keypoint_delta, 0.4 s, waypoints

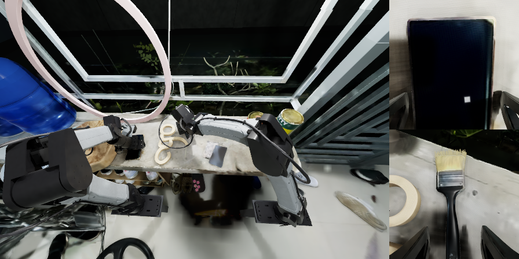R -69 546 416, -22 75 63, 94 -1 35, 53. L -354 604 319, -1 95 30, 100 -2 8, 97. Camera 619, -2 82 58, 100 3 0

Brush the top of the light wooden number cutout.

R500500500504500501496500498 L509455489461499502539497511
